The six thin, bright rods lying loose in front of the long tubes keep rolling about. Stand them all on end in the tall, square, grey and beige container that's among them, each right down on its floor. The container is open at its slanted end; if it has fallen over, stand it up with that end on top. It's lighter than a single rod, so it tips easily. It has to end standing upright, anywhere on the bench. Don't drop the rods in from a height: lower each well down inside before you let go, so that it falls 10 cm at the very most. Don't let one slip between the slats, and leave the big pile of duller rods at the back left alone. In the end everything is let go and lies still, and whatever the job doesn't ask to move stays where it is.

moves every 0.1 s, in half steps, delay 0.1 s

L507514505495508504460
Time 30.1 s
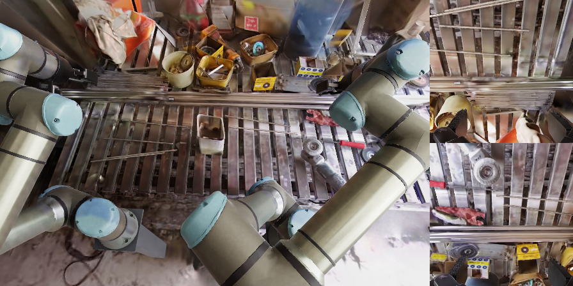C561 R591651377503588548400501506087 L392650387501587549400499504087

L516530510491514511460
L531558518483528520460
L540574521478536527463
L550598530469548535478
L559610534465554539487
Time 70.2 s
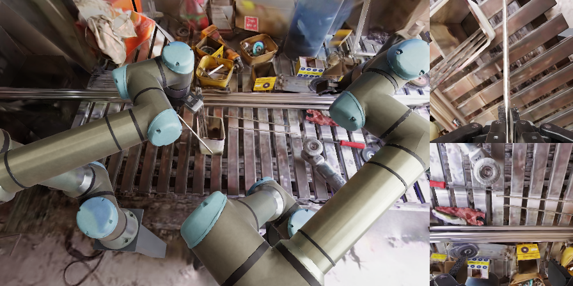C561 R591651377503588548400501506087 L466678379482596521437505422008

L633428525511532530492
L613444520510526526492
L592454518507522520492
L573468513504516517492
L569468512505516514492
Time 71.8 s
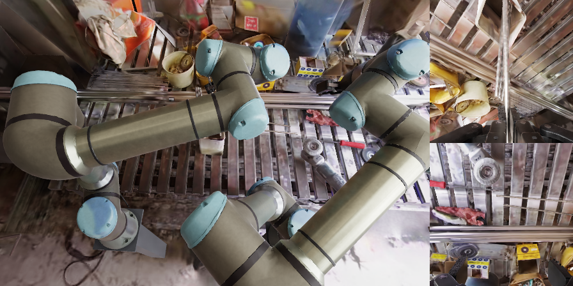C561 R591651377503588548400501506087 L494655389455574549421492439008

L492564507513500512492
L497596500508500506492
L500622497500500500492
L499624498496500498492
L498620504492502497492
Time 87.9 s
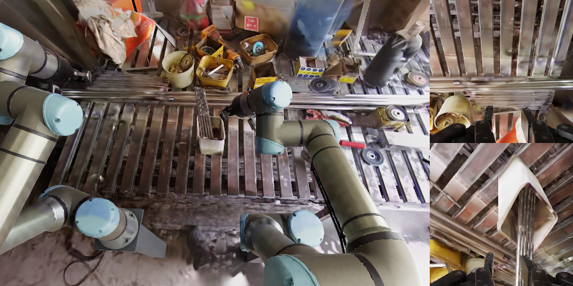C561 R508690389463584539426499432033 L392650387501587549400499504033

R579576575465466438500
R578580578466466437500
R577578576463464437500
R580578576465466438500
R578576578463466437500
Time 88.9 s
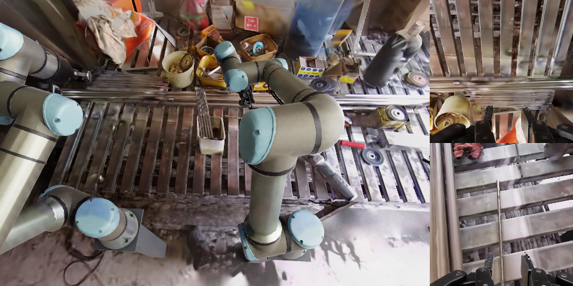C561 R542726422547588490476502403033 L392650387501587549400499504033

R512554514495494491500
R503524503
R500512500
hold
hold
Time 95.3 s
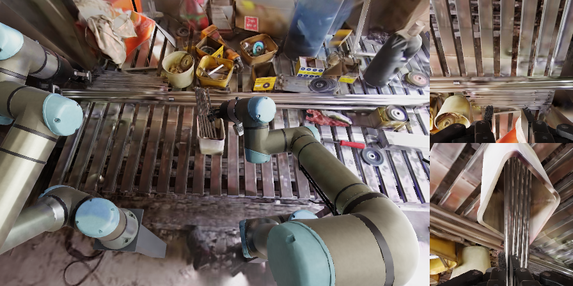C561 R495697393455573551421494439007 L392650387501587549400499504033

hold
hold
R500500500500500500514
R502500499500500500512
R508488491500500500512
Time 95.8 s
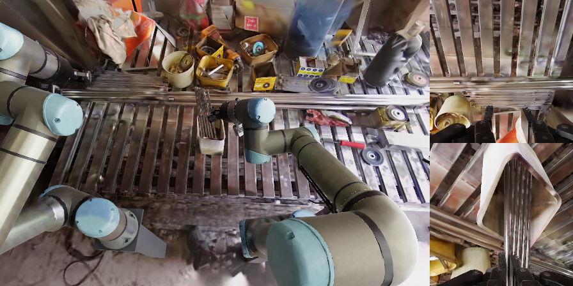C561 R495698393455573551421494439012 L392650387501587549400499504033

R514476483
R532448461
R545428448
R557410437
R555410439
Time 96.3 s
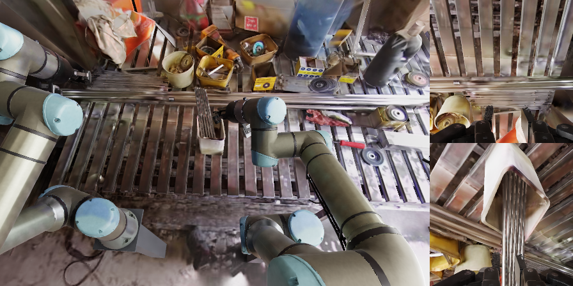C561 R501688386455573551421493439019 L392650387501587549400499504033

R544430453
R531450465
R514478485
R506488495
hold
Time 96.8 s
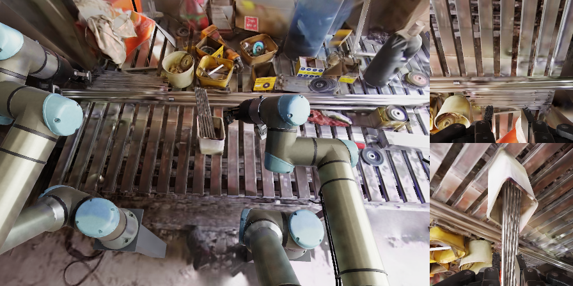C561 R509676377455573551421494439019 L392650387501587549400499504033

hold
hold
hold
hold
hold
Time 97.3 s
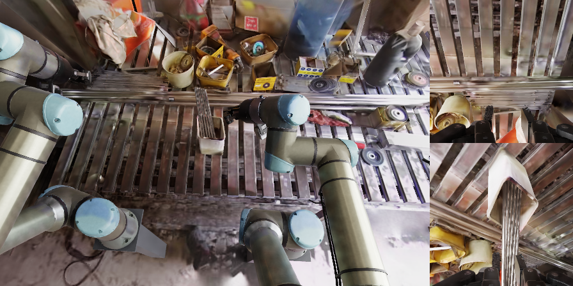C561 R509676377455573551421494439019 L392650387501587549400499504033

hold
hold
hold
hold
hold
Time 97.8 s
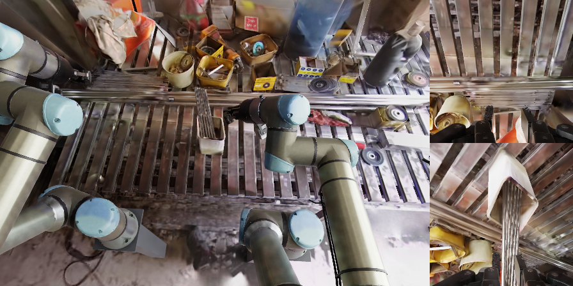C561 R509676378455573551421494439019 L392650387501587549400499504033

hold
hold
hold
hold
hold
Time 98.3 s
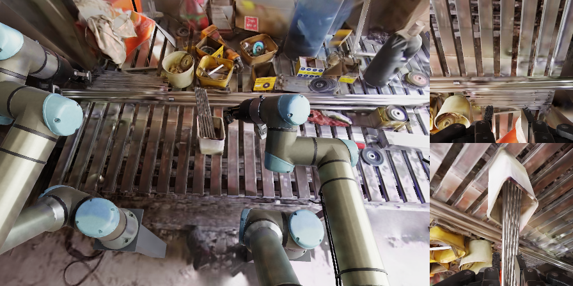C561 R509676378455573551421494439019 L392650387501587549400499504033

done
